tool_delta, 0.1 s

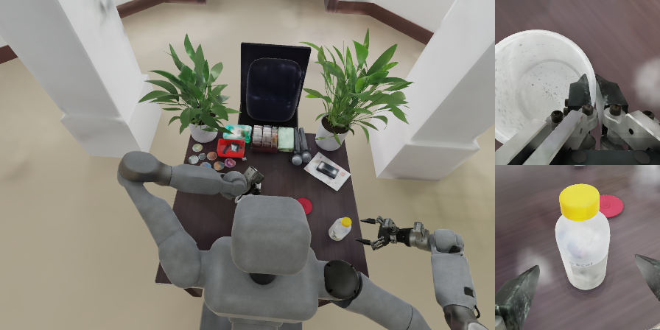R 485 1107 378, -75 57 34, 42 0 91, 88. L 72 1172 596, 37 86 36, 71 -1 -71, 7. Camera 1245, 1 85 53, 100 -1 0

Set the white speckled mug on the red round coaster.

R500500500500500500501 L513500485500502500493
